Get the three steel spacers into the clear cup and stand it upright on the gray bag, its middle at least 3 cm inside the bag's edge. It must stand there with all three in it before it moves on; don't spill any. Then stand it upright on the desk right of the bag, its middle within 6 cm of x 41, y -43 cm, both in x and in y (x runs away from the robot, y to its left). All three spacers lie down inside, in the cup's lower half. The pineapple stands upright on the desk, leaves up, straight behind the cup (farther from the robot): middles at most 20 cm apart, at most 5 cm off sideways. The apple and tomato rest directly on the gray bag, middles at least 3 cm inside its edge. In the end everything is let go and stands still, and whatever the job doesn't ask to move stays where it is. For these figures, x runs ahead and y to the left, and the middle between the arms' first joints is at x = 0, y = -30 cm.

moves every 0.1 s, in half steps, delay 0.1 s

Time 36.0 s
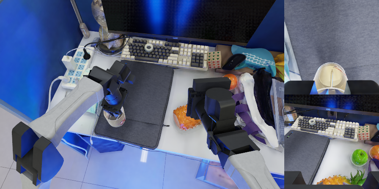C562 R548645322496552585600500505039 L474672320506599514592500462013

L500414500508500497500
L496392493510500496500
L482384487521498493500
L473374487534498488500
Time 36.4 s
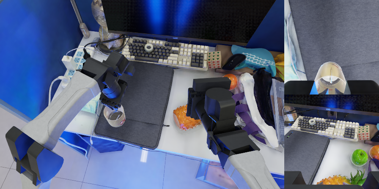C562 R548645322496552585600500505039 L476658323510597521592499462013

L436416508535492490500
L407466540535486493500
L376526577534480497500
L361562599533480501500
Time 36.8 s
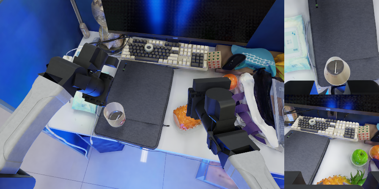C562 R548645322496552585600500505039 L463646322514592536595497469013

L361566604537482500500
L365548608544486498500
L371532611549488495500
L371526611552490495500
